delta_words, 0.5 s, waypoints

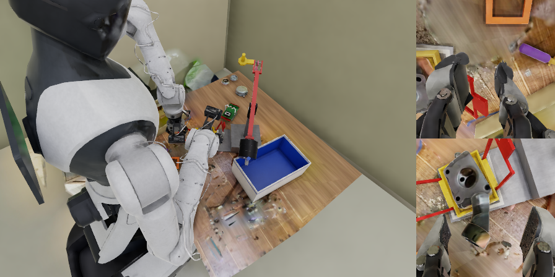R 21 755 563, 16 70 69, 94 9 -32, 82. L -141 815 575, 2 97 -23, -100 1 -3, 26. Camera 919, 0 81 58, 100 0 0

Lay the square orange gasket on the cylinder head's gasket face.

R right 0 open 2 L left 4 down 11 near 42 tipaway 1 cw 1 close 1
